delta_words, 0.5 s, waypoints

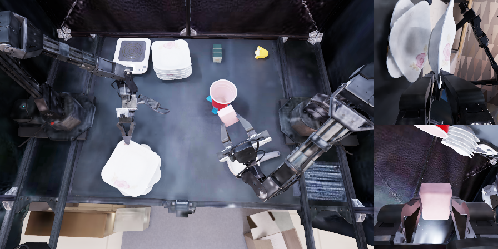R 121 581 234, -35 1 94, -87 36 -33, 35. L -205 683 196, 5 41 -91, 14 -91 -40, 8. Camera 805, -1 94 35, 100 1 0

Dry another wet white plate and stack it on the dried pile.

R right 1 down 1 tipaway 0 close 35 L right 50 up 60 away 30 tipaway 25 cw 8 tipleft 3 close 8
